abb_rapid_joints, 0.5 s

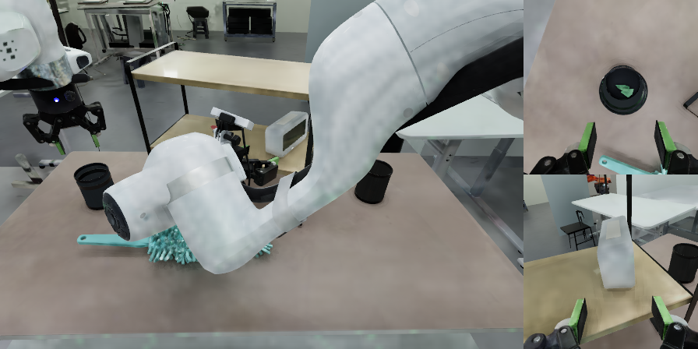R joints 20 25 50 -112 -85 76 136, 458 -28 328, 78 -58 -24, -60 -80 0, 74. L joints -18 -17 12 -134 13 127 -40, 502 386 324, 19 10 -98, 49 -87 0, 65. Camera -74 -9 674, 80 -3 -60, -3 -100 2
T_ROB_R: MoveAbsJ [20.2,25.2,50.3,-112.1,-85.4,76.0,135.7], vmax, fine, tool0;
T_ROB_R: g_MoveTo 73.9;
T_ROB_L: MoveAbsJ [-18.4,-17.3,12.2,-133.6,13.0,126.6,-39.8], vmax, fine, tool0;
T_ROB_L: g_MoveTo 65.4;

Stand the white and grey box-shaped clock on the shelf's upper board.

T_ROB_R: MoveAbsJ [18.2,23.9,47.2,-114.7,-89.8,78.5,135.9], vmax, fine, tool0;
T_ROB_R: g_MoveTo 74.2;
